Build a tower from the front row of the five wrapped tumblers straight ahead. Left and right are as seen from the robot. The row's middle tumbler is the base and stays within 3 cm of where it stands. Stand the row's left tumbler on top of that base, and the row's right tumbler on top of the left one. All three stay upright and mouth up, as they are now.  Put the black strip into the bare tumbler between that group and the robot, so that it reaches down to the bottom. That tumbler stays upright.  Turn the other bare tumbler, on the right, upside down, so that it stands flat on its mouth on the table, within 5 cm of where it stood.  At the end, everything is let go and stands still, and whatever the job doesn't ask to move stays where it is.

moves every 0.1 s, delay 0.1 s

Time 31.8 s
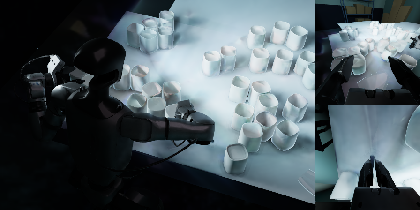C548 R535801473525597500496501600009e534733434 L428761523583526550552495415080e402768461

R491495502500501504492
R482489504501502509492
R469481508502504515492
R461476509503505519492
R455473511503506522492
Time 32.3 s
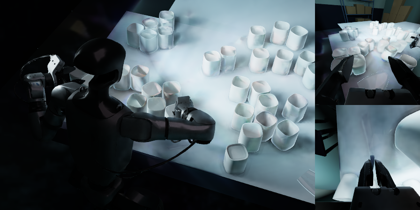C548 R528797475514599501499499600009e534732434 L428761523583526550552495415080e402768461

R454472510503507523492
R453471511503507523492
R451471512503506523492
R462477509503504518492
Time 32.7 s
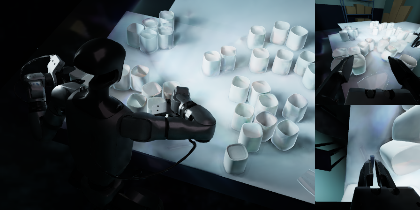C548 R513787479488599504509497600009e534731435 L428761523583526550552495415080e402768461

R473484507502503512492
R482489504501502508492
R483491504501502508492
R483491504501502508492
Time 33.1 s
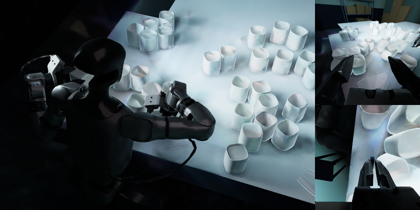C548 R504782481474596506513497599009e534732436 L428761523583526550552495415080e402768461

R482491505501502508492
R485493504501502507492
R485493504501502506492
R485493504501502506492
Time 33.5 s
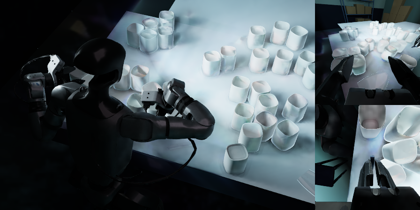C548 R499779482467594508516497599009e534733438 L428761523583526550552495415080e402768461

R483492504501501507492
R484491504502502507492
R483491504502502507492
R483492504501502507492
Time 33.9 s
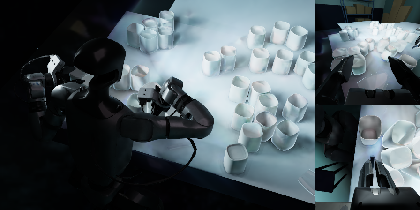C548 R493776483459591510519497598009e533734440 L428761523583526550552495415080e402768461

R484493504501502507492
R484492504501502507492
R484492504501502507492
R483492504501502507492
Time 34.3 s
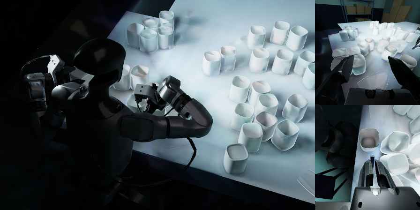C548 R489774485454588512521498598009e533735441 L428761523583526550552495415080e402768461

R484492504501502507492
R484492504501502507492
R484492504501502508492
R485493503501502507492
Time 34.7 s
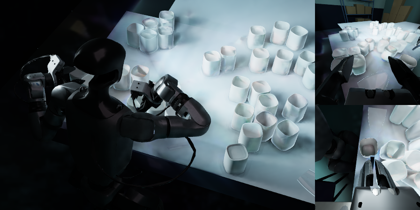C548 R483771486447584514523498597009e531737444 L428761523583526550552495415080e402768461

R484494503501502507492
R483495504501502507492
R482496504501502507492
R483497504501502507492
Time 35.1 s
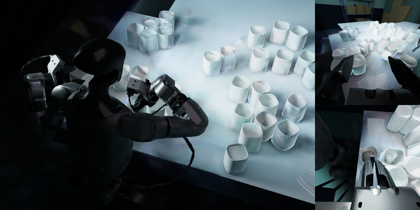C548 R478769487441579516526499597009e530740446 L428761523583526550552495415080e402768461

R483497504501502506492
R483497504501502506492
R485497503500501506492
R486502503500501505492
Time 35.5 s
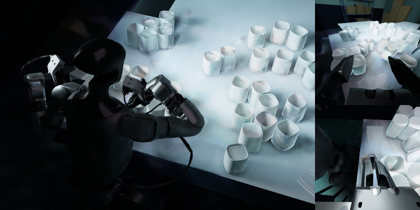C548 R472768489436575519528500596009e527744449 L428761523583526550552495415080e402768461

R486507503500502505492
R486510504500502505492
R487512503500502505492
R488510505501501504492
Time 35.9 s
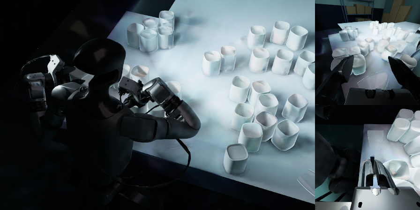C548 R467769489432571519529502596009e525748449 L428761523583526550552495415080e402768461

R493512503502501502492
R497515502
R499517501
R499518501
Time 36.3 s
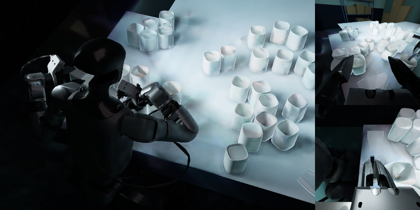C548 R465774489430569520530502595009e523751448 L428761523583526550552495415080e402768461

R499518501501500501492
R500513501
R500512501
R500514500
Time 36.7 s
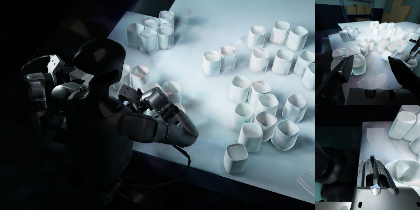C548 R466779490430568521531502595009e523753445 L428761523583526550552495415080e402768461

R500518499
R500518499
R499514499
R500513499
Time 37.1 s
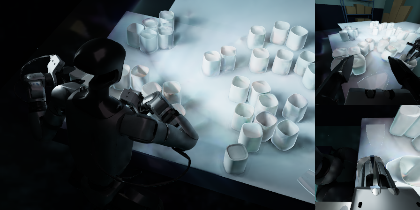C548 R467784490430568521531502595009e523755442 L428761523583526550552495415080e402768461

R500514499
R499510499500499500514
R498505498500499500514
R497502498500499500511
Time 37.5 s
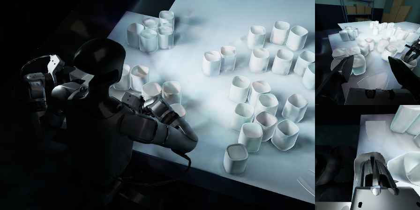C548 R468788490430568522531502595015e523756441 L428761523583526550552495415080e402768461

R497501499
R497501499
R496500499
R497500499
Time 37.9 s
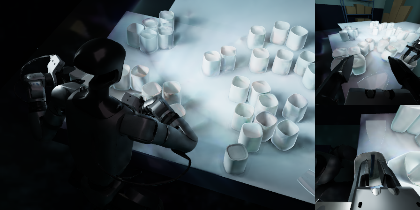C548 R467788489430569521531502595021e523755441 L428761523583526550552495415080e402768461

R500490498
R503481498
R509467496
R512460495
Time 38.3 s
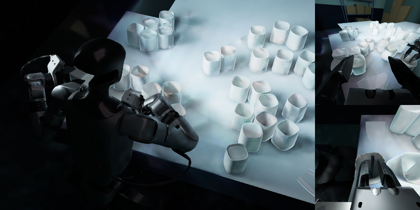C548 R468785489431569522531501595021e524754441 L428761523583526550552495415080e402768461

R519458492500500502540
R522459491500499502540
R522465491500500502540
R518470493500499501526
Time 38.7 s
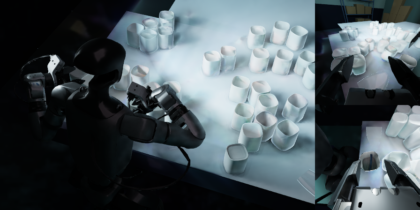C548 R475772487431569522531501595060e528748440 L428761523583526550552495415080e402768461

R510482496500500501514
R504491499
R500497499
hold
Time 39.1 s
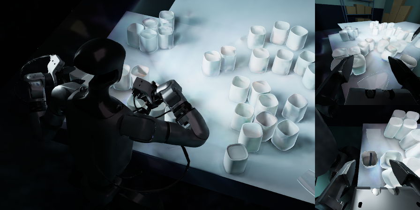C548 R479766486430568522531500595079e530745438 L428761523583526550552495415080e402768461

hold
hold
hold
hold
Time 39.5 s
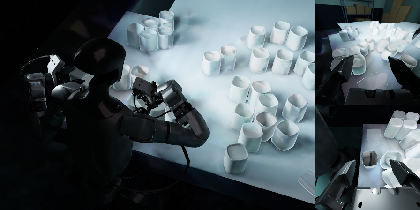C548 R479766486430568522530501595079e530745438 L428761523583526550552495415080e402768461

hold
R502501502499501501500e500500498
R508505505499506503500e501501491
R517510508500512506500e502501481
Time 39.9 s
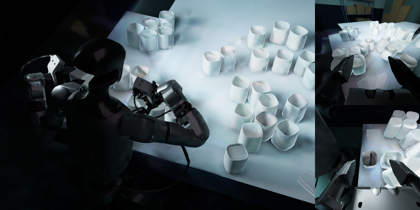C548 R479766486430568522532502595079e531744437 L428761523583526550552495415080e402768461

R527515511501518507500e503500471
R536517513502523508500e502497466
R546519512503527508500e501494463
R555521508504531506500e499491462
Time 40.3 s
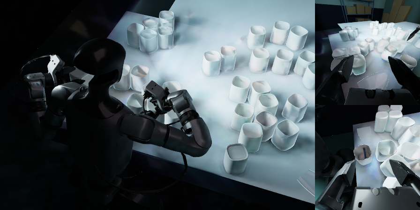C548 R490773489432563538553506585079e531744427 L428761523583526550552495415080e402768461

R561519504505533503500e498488464
R562516500506532500500e497486469
R559512496506528498500e497486475
R550507494505523497500e497487482
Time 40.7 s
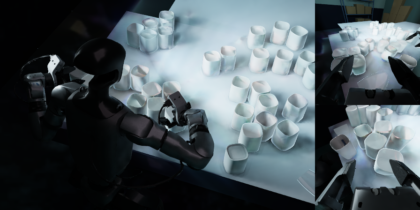C548 R511781488451561563581505558079e531740415 L428761523583526550552495415080e402768461

R534503496504515498500e498491489
R517499499502508499500e499496495
R506499501501503500500
R502499500
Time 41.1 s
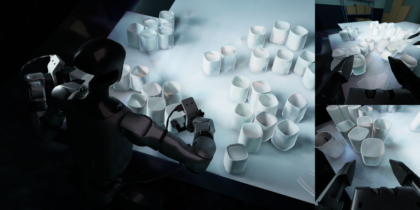C548 R522783486464560572590502544079e530737411 L428761523583526550552495415080e402768461

R501498501
hold
hold
L502500501500501500500e500500501
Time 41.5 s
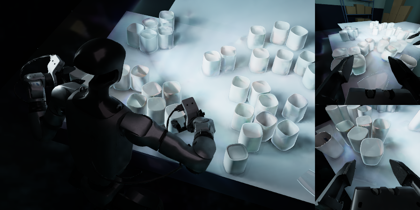C548 R522783486464560572590502543079e530737410 L428761523583526550552495415080e402768461

L508500502501504500500e499500505
L518500505501509500500e497500511
L527500507502513500500e496499517
L536501507502517500500e495498523
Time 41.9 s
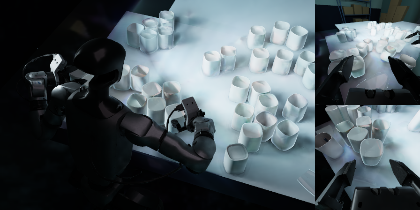C548 R522783487464559572590502543079e530737410 L431761524586526545547496412080e401768463

L543503504502521501500e496496526
L548505501502523502500e495494529
L550508497501524504500e496492531
L550511493500525506500e497490533
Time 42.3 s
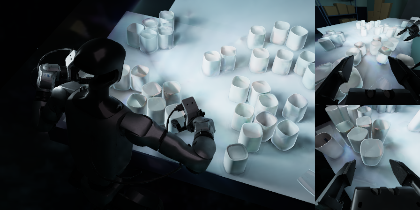C548 R522783487464559572590502543079e530737410 L445762526593528524525499403080e399767472

L547515490500524508500e498488533
L542519487500523509500e499486531
L536523485500521511500e500485529
L529526484500519512500e500484527
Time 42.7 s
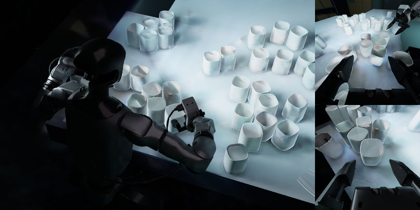C548 R522783487464559572590502543079e530737410 L461767523592538497497501400080e398762483

L521527485500516513500e501483524
L514527487500513512500e501484521
L508524490500510511500e501485518
L504520493500508509500e501487514
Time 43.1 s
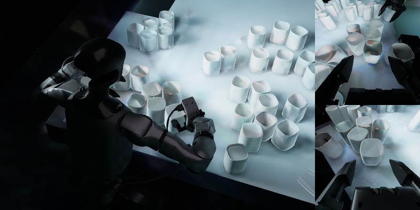C548 R522783487464559572590502543079e530737410 L467777517583553480477499403080e398757491

L502514497501506507500e502490511
L501508499501503504500e502494507
L501502501e501497504
L501498503
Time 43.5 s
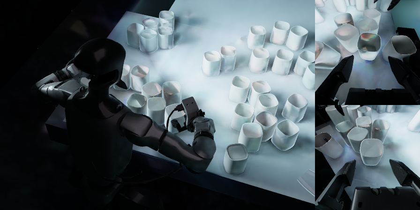C548 R522783487464559572590502543079e530737410 L468783515576559474471496404080e398754494

L502496504
L502495504
L501495504
L501495505
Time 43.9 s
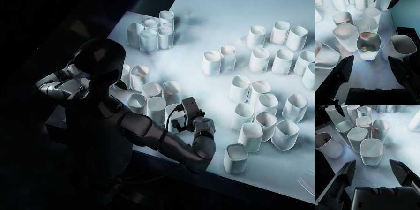C548 R522783487464559572590502543079e530737410 L468784515576560474471495404080e398754495

L501495504
L501497503
L501498501
hold
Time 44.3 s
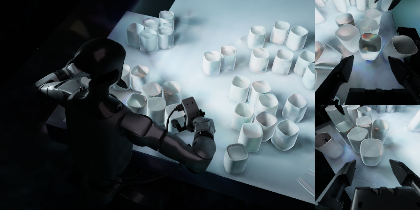C548 R522783487464559572590502543079e530737410 L468783516576560475471497404080e398753495

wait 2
L505503499500502500500
L510507498500504500500
L512512496499505501500
L511515495499505502500
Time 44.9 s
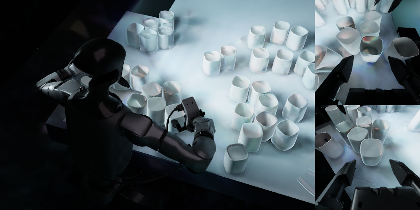C548 R522783487464559572590502543079e530737410 L471782516577559474469498405080e400754496

L511515494499505502500
L509513495500504501500
L508512495
L507511495
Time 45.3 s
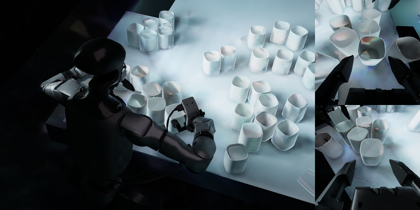C548 R522783487464559572590502543079e530737410 L474786515575559470464497407080e403756498

L508509495
L508509496
L507508496
L506509497
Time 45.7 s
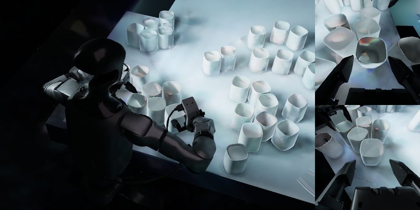C548 R522783487464559572590502543079e530737410 L477788513575559469463497407080e405758498

L506508497
L506507497
L505506496
L505506496
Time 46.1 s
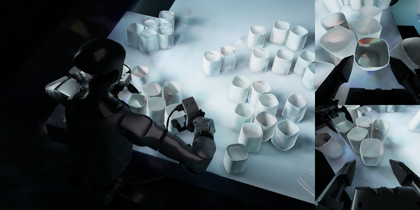C548 R522783487464559572590502543079e530737410 L479790513575559469463497407080e406759498

L505506497
L505506497
L505506497
L505505496
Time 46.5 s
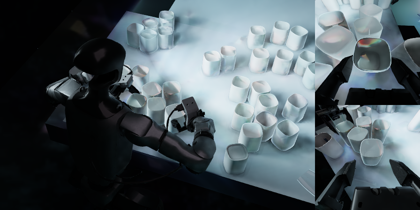C548 R522783487464559572590502543079e530737410 L480791512574559469464497407080e407760498

L505505496
L505506497
L506506497
L505506497
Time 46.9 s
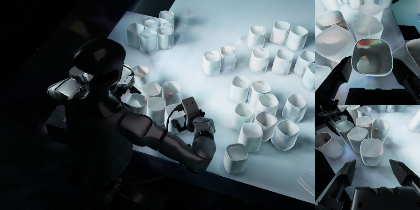C548 R522783487464559572590502543079e530737410 L482793512575559469464497407080e409761498

L503504497
L502503497
L502502498
L502502498
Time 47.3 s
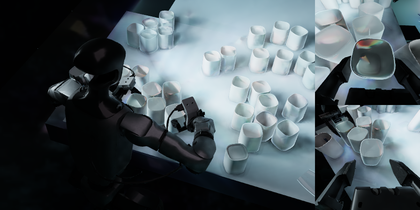C548 R522783487464559572590502543079e530737410 L482793511574559469464497407080e409761498

L502502498
L501501498
hold
hold
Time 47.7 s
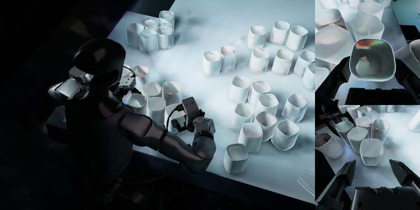C548 R522783487464559572590502543079e530737410 L482794511574560469463497407080e409761498

hold
hold
hold
L500500500500500500460
L500500500500500500460
